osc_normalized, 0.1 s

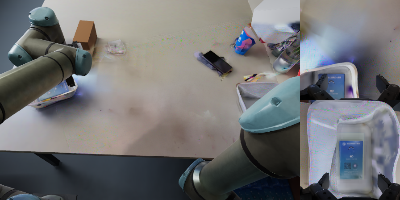R 429 -584 161, 0 0 -100, -7 100 0, 87. L 526 313 127, -1 0 -100, -89 -46 0, 87. Camera 5 -3 858, 51 -4 -86, 2 -100 6

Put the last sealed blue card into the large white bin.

[0.002, -0.001, -0.010, 0.000, 0.000, 0.000, -1.00, 0.000, 0.000, 0.000, 0.000, 0.000, 0.000, -1.00]
